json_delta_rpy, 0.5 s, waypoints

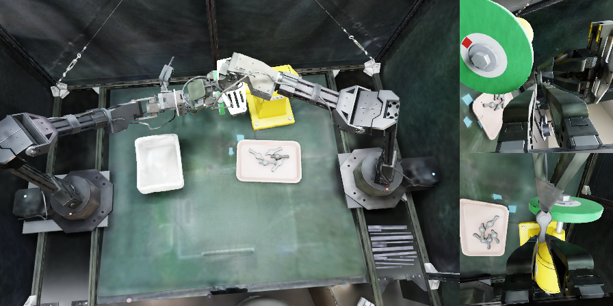R 225 -33 228, 18 5 -98, 97 18 18, 12. L 222 21 226, 11 -99 -9, -23 -11 97, 8. Camera -221 -6 1044, 32 -1 -95, -7 -100 -1

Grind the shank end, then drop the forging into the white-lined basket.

{"right": {"position": {"x": 41.7, "y": 5.7, "z": 28.3}, "rotation": {"roll": 3.2, "pitch": -23.9, "yaw": -0.5}, "grip": 0.00}, "left": {"position": {"x": 41.5, "y": 4.5, "z": 30.0}, "rotation": {"roll": 1.8, "pitch": -23.4, "yaw": -0.8}, "grip": 0.00}}
